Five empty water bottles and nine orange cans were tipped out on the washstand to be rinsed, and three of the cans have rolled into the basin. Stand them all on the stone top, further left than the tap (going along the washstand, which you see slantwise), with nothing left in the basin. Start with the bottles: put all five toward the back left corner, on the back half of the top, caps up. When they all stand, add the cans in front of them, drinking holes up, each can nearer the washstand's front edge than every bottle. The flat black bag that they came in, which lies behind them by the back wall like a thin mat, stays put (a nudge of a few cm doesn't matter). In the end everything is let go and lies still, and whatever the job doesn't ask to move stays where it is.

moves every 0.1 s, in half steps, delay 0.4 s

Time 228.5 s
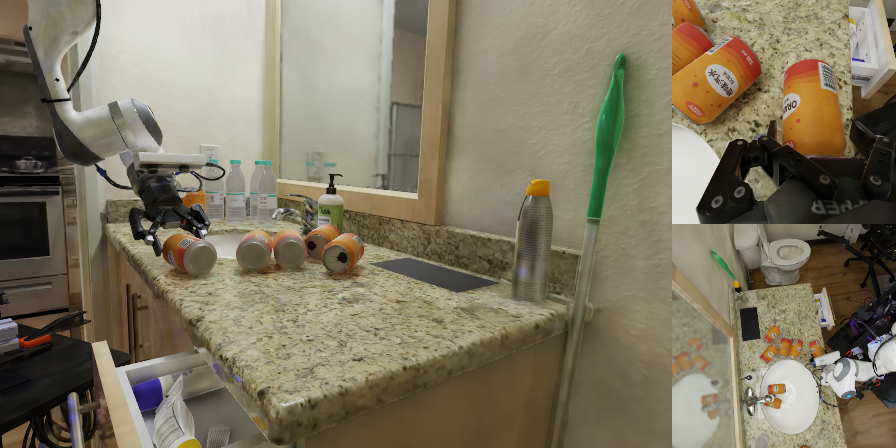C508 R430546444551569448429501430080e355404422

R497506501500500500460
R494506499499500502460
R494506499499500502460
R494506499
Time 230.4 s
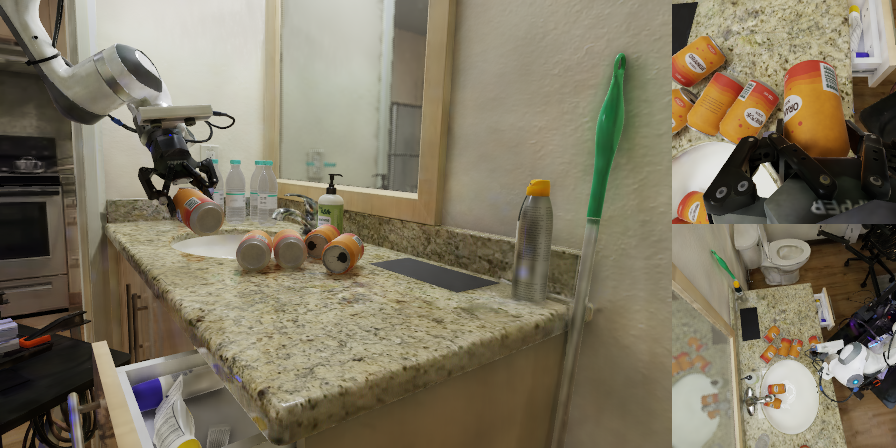C508 R435526445546580462423516438065e345398399

R486492497
R491492500
R495496502
hold
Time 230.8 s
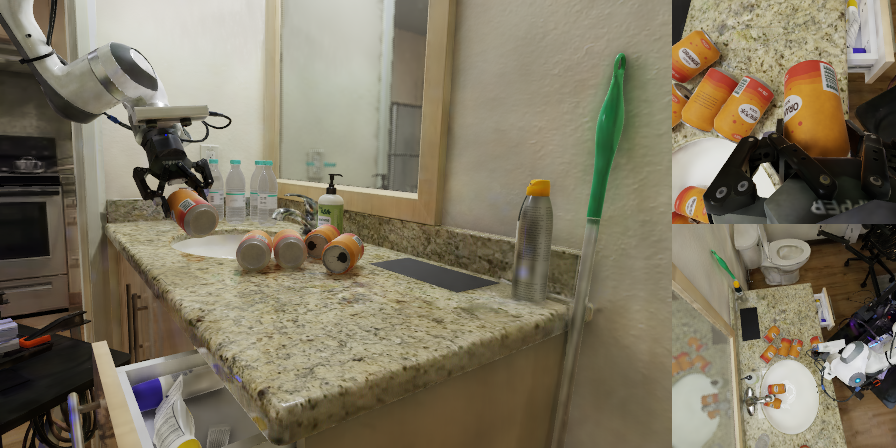C508 R432526444545582464423515438065e344398397

hold
hold
R503502499
R504502500
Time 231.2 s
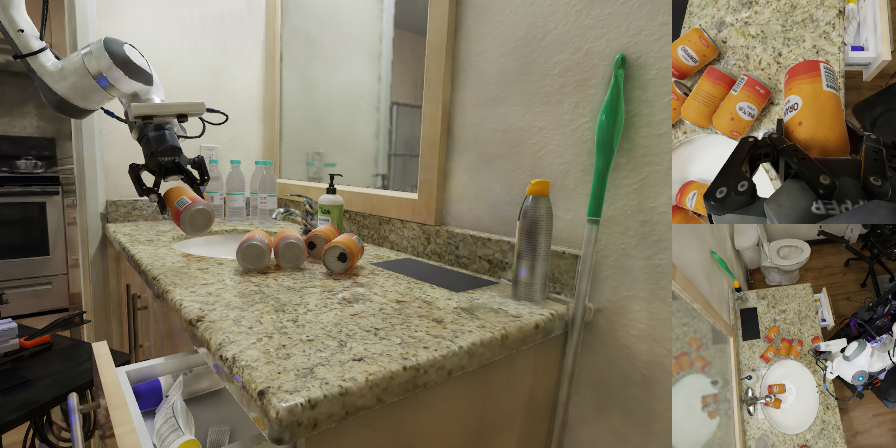C508 R431525444544583466423515438065e342398393

R505502498
R504502500
R504502500
R504502500
R504502500
R504500500
R504498502
R505496503
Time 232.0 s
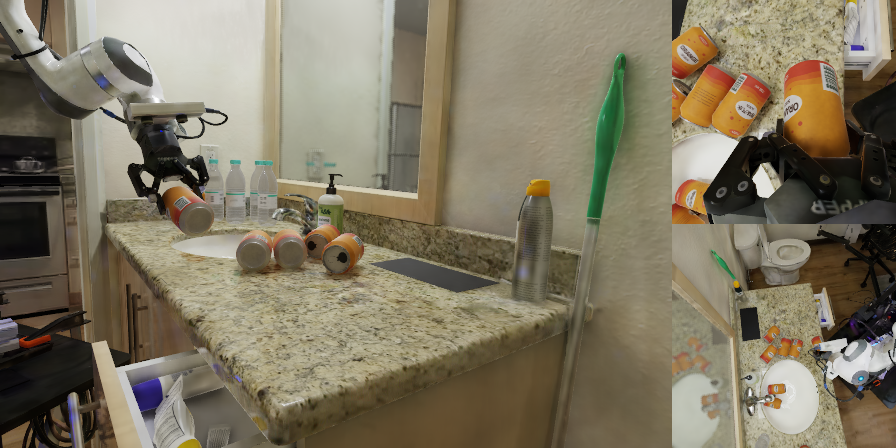C508 R430525444544583466423514437065e342398393

R504496502
hold
hold
hold
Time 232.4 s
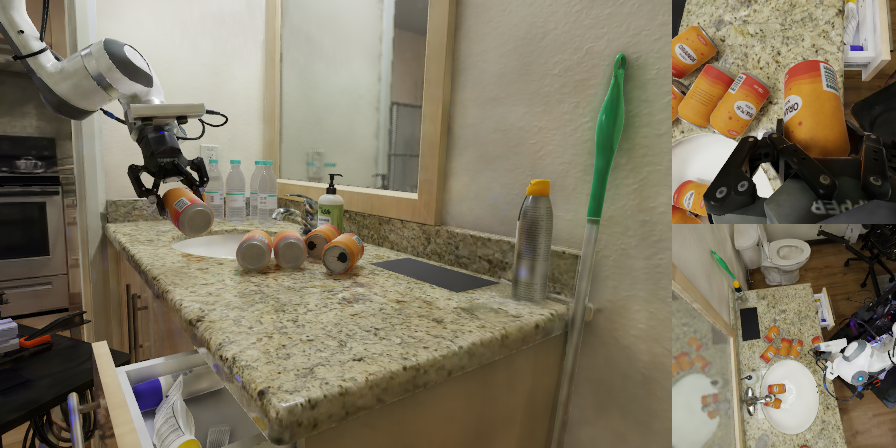C508 R430526444543583465423514437065e342398394

hold
R498502513503500499490e502500505
R495504549513502497490e504500518
R486510607526502497490e511500541
R473516674542504497490e518502567
R453524736556506499490e526506591
R430532782569510506490e534514611
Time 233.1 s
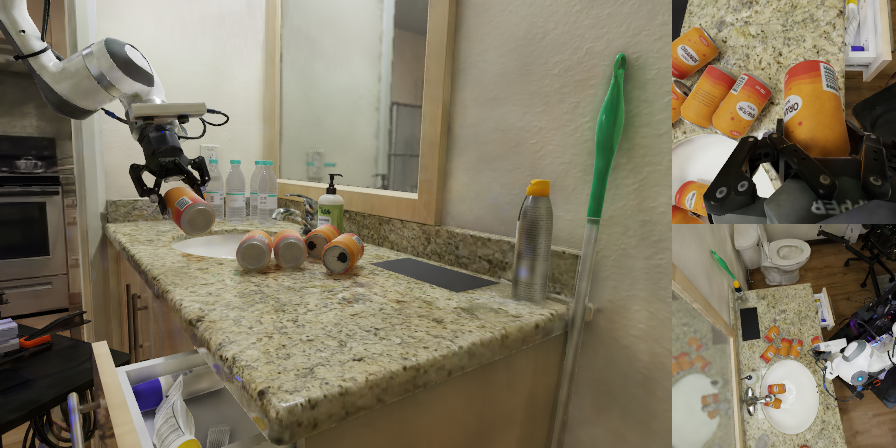C508 R431525444544583466423515438065e343398395

R446530710552508508490e530512591
R426532727557510515490e536520598
R397526757569514523490e537526604
R418518703555512521490e529522580
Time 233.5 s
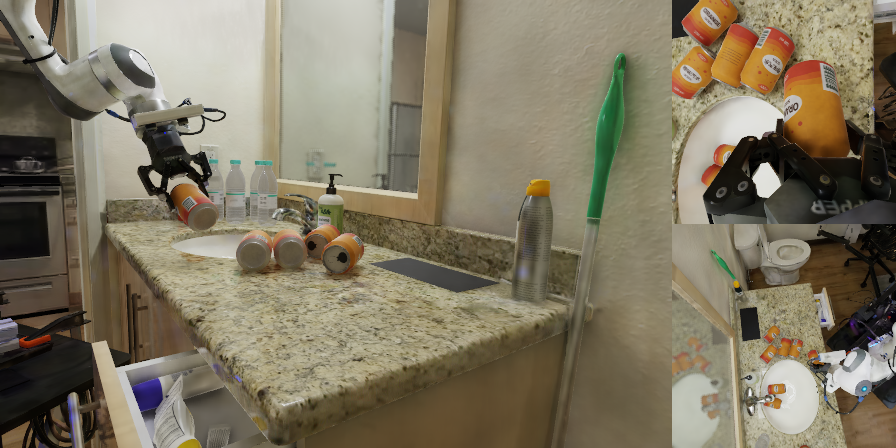C508 R425526470544588484423529444065e344399401

R384512726562516529490e531530590
R350500745569520541490e533538595
R380498690554516534490e526530573
R360488694557518542490e528538577
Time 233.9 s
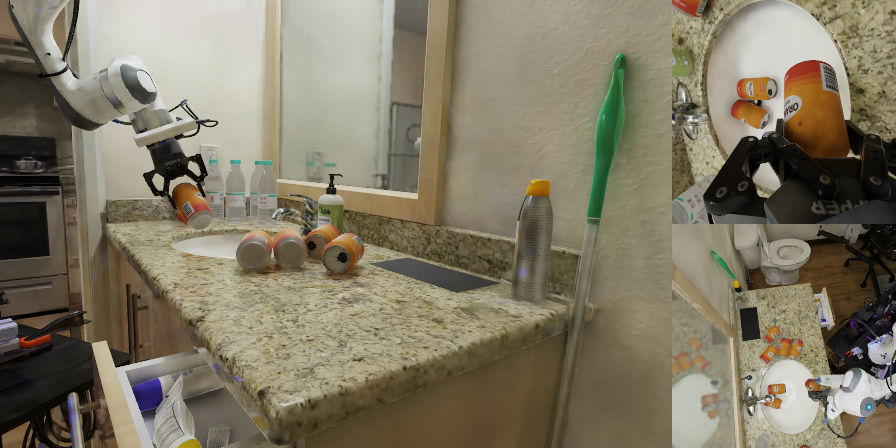C508 R411529506537592510418538458065e347401414

R354474693560522550490e530542578
R341458695564526559490e532546579
R349454675558524558490e530548573
R382456637546522550490e528542561
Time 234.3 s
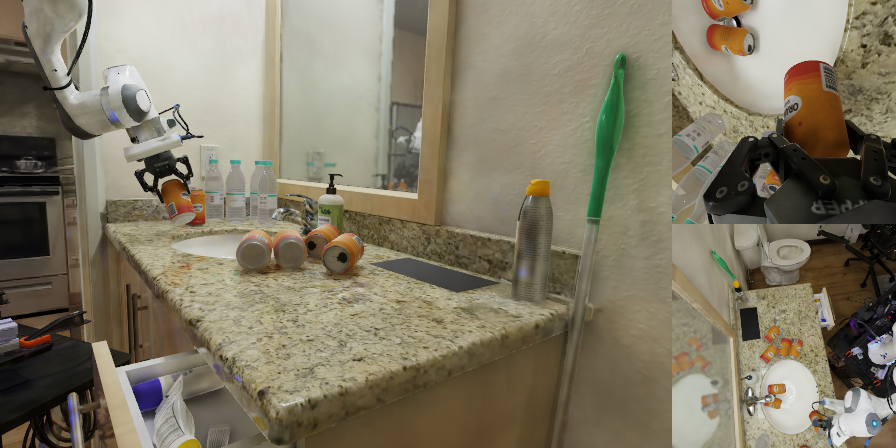C508 R392529535525591533410534473065e350404425

R429466592532516539490e525532544
R471478553520512523490e519520525
R495486527512506513490
R505490512508504506490
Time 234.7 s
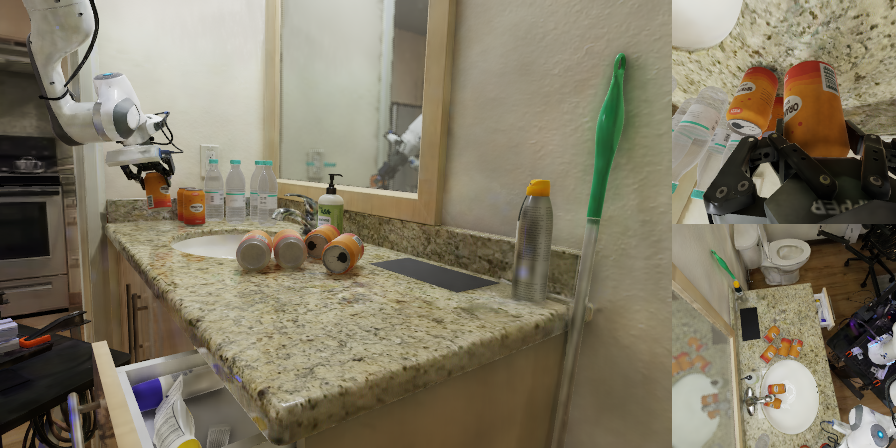C508 R365523564505580560401512492065e353410436

R506490505505502503490
R505492503506502501490
R503492504
R502494501
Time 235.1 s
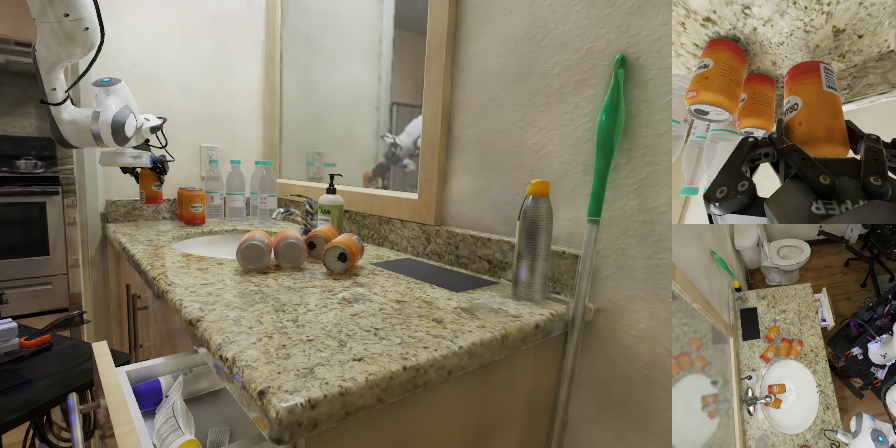C508 R358520573499575566400500499065e355413441

hold
R502500496
R502502496
R502502496
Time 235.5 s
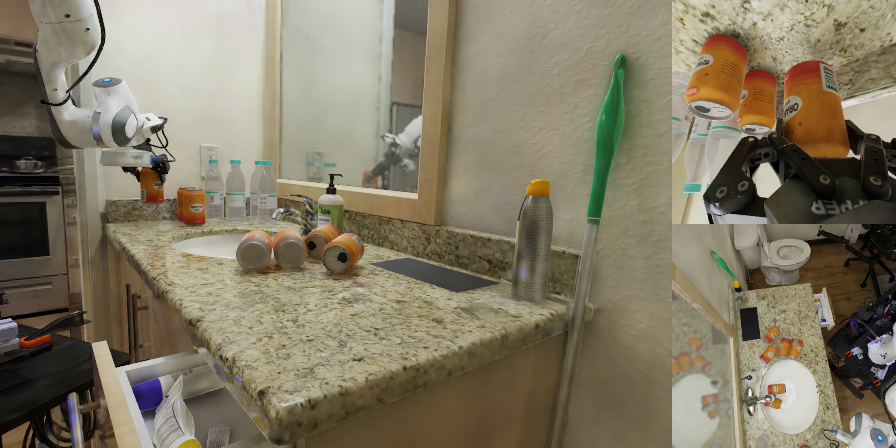C508 R358519574499574568400499499065e355414441

R500502496
R497502496
R496502496
R497500496
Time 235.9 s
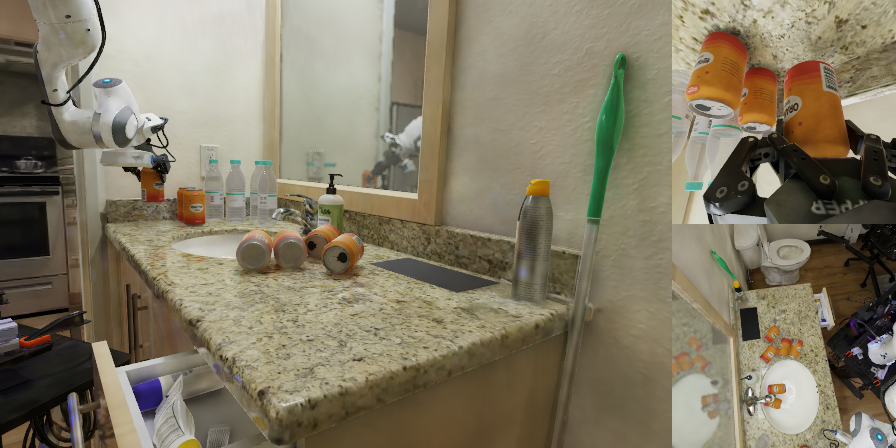C508 R359519574499573568400499500065e355414441

hold
hold
hold
R500520518
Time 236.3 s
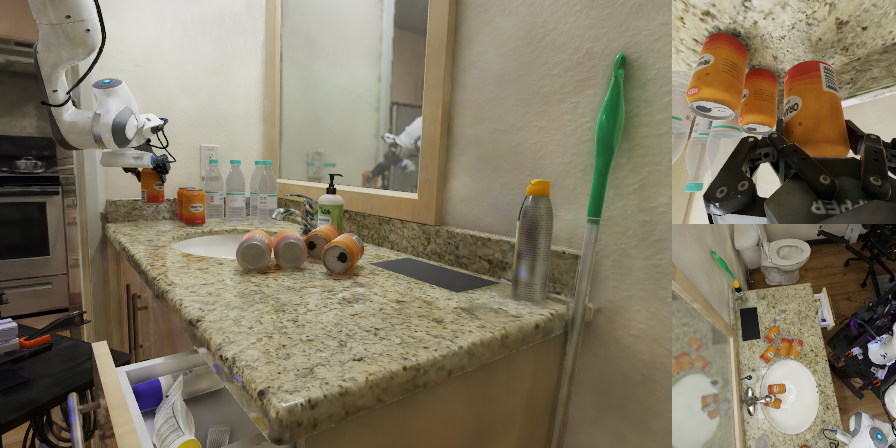C508 R358520574499573568400499500065e355414441

R499542538
R497560555
R496570570
R500568567
R503562557
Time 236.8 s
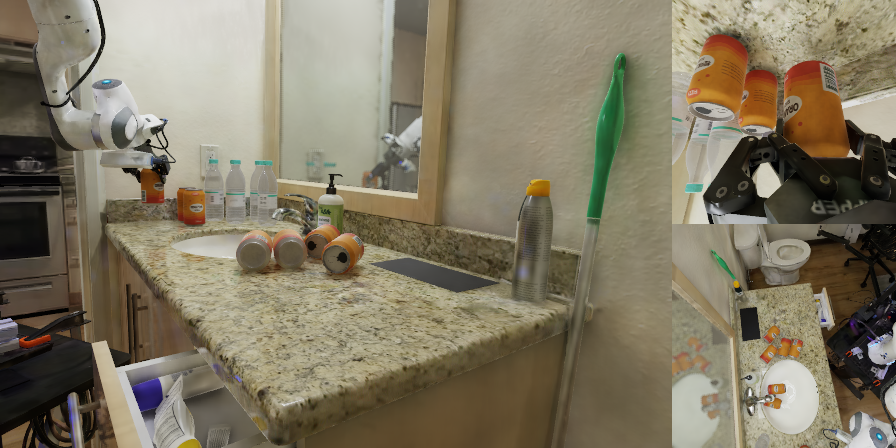C508 R359520574500573568400499500065e355414442

R505548543
R506538532
R504528527
R504520522
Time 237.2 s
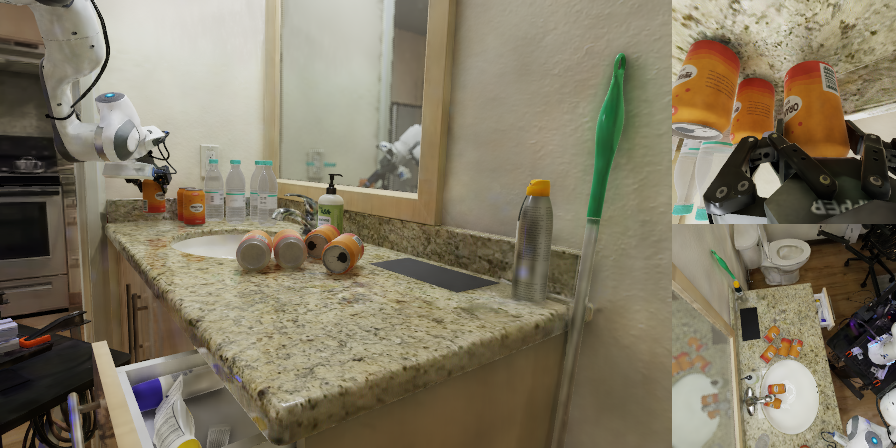C508 R358529579499574568400499501065e354419449

R503514521
R502510519
R502506519
R503506517
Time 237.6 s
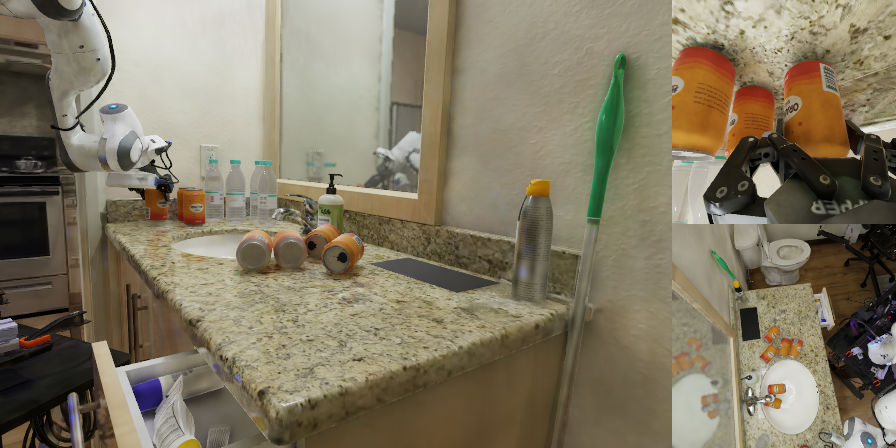C508 R358534581499573568400498501065e354424453

R503506517
R503506517
R502506514500498500515
R501506512500498500515
R499504506500498500515
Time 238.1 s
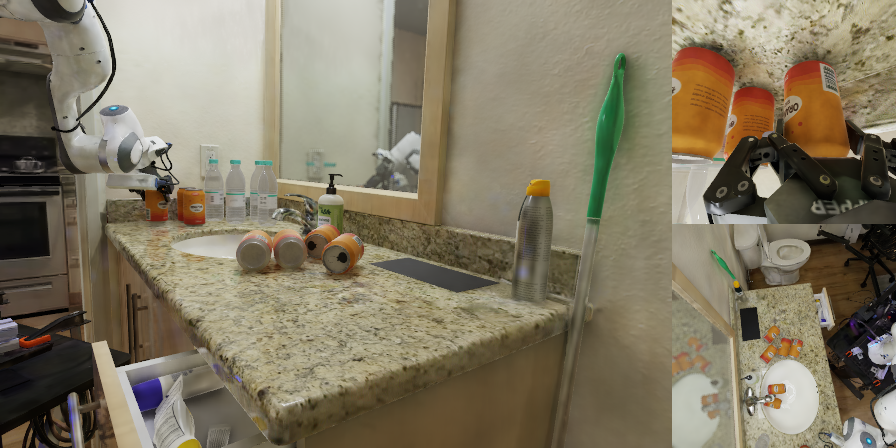C508 R358535582499573568400499501065e354424454

R499502502500498500510
R496482489
R498462477
R502424456497508505500
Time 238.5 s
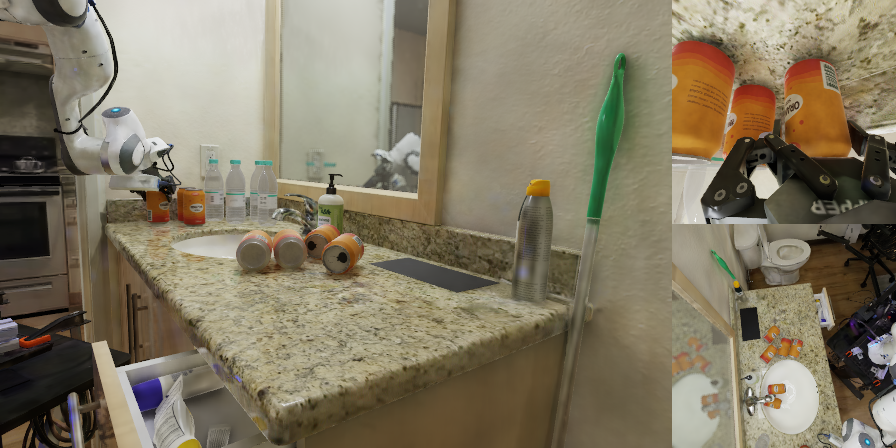C508 R358536583499573568400499500075e355426455

R504392435495516506500
R504368412489530512500
R499356394484540519500
R495392403484534514500
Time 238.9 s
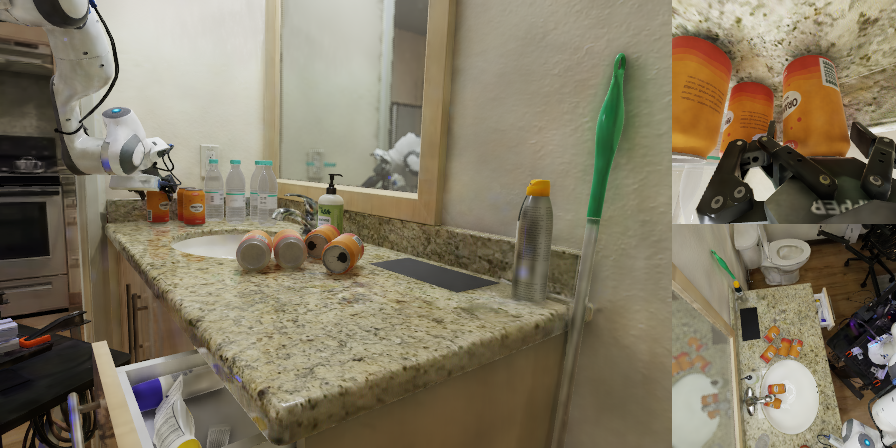C508 R358535584499573569400499499080e355426456

R493394398483538516500
R498396396484544519500
R502384394484550523500
R504370390486554524500
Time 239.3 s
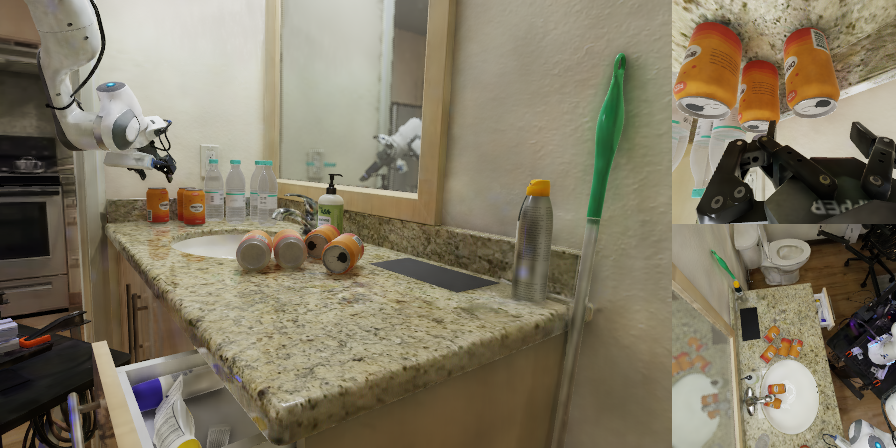C508 R359517580503573568401494511080e351415445

R503372392487552522500
R505382393487550521500
R506424413489536512500
R508464435492522507500
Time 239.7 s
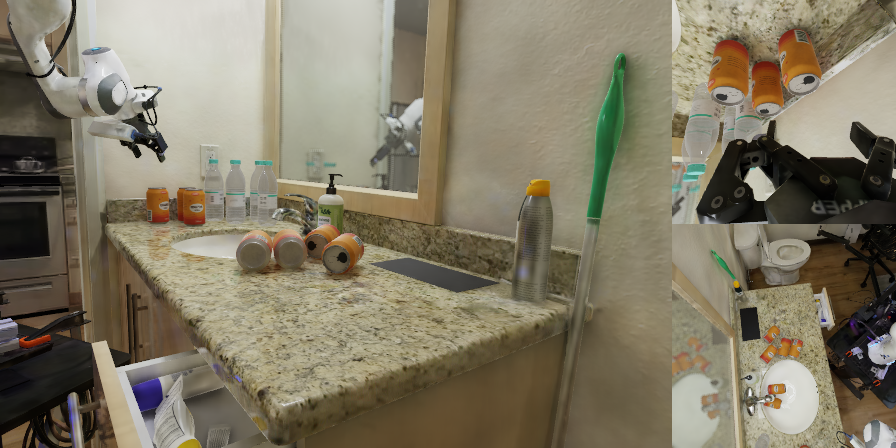C508 R358501572508577563405486529080e343406431

R509498451494514504500
R510514462495510502500
R509516469496508500500
R507510472496508500500
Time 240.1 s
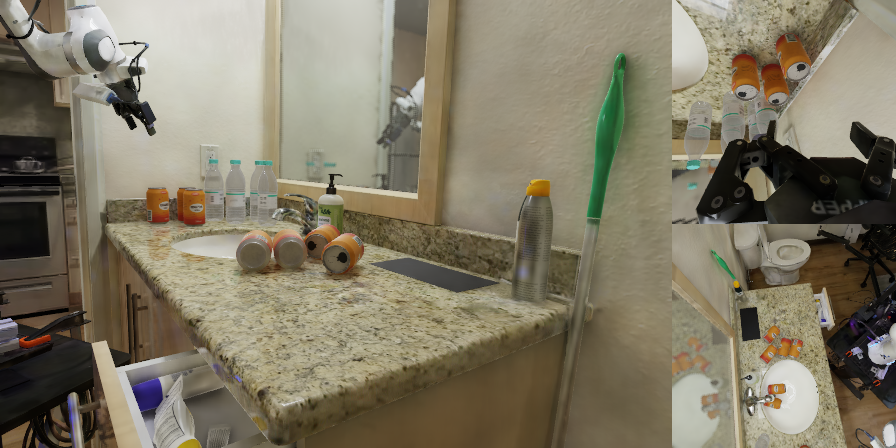C508 R358483563512581557415479548080e338400416

R505504476497506501500
R503498481
R501494485
R500496491
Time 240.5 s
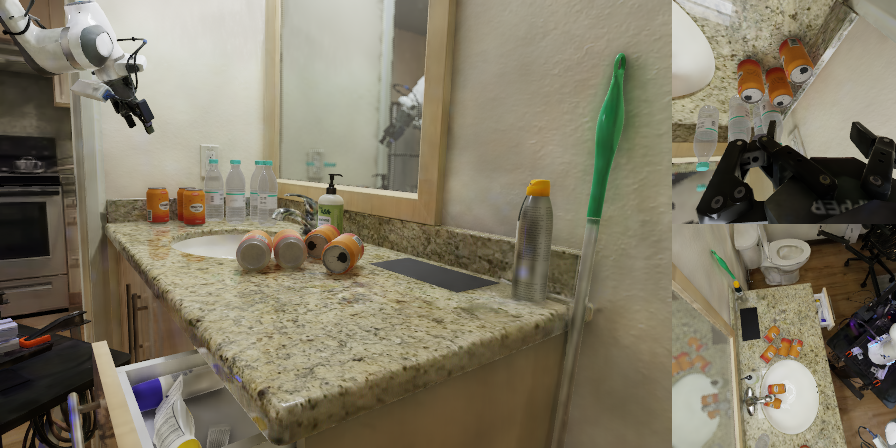C508 R358483560513582556416479550080e338400414

hold
hold
R500502504
R500502504
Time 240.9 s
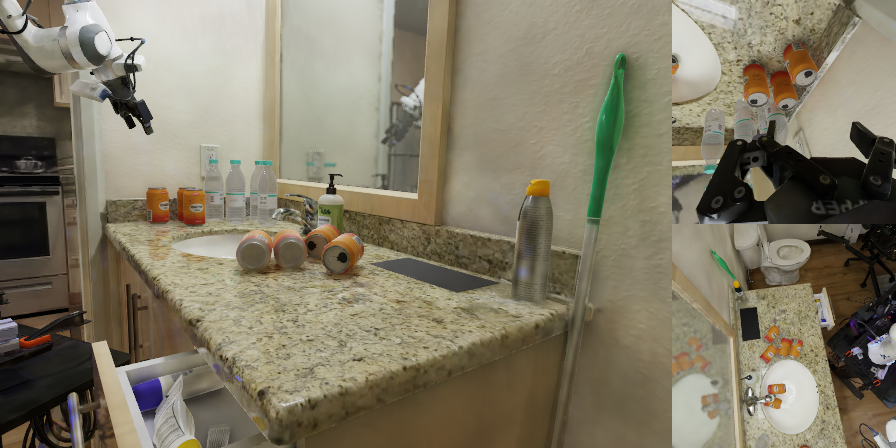C508 R359484558514583555417479552080e338399412

R502502505
R502502505
R502502505
R500502504
R500502504
R500502504
R512504504499504502500e503502508
R545514500498514508500e506502514
R596528492496532516500e515504523
R654544479493552528500e526508533
R705560462491570540500e538512544
R743572443492588552500e552516553
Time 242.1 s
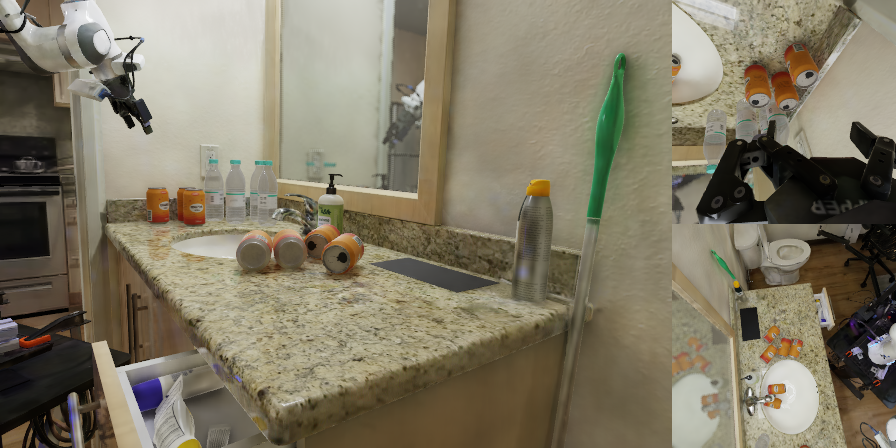C508 R360484557514583554418479553080e338399411

R768582422494600560500e566522556
R691560446497574546500e554518545
R697566429502582550500e567522540
R702572405507596562500e581526534
